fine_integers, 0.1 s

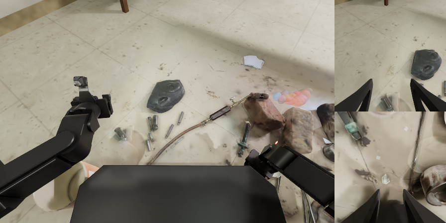R 317 -326 72, -12 13 -99, -72 -70 0, 35. L 520 269 329, 86 7 -50, 9 -100 1, 58. Base. Camera 219 27 765, 49 1 -87, 1 -100 -1
31724,-32586,7163,-28215,11885,2417,3476,51961,26902,32856,-26853,-1208,-15506,5838,0,0,0

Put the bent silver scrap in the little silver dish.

31731,-32573,7172,-28215,11882,2425,3550,51971,26913,32878,-26842,-1223,-15502,5940,-961,-10,20
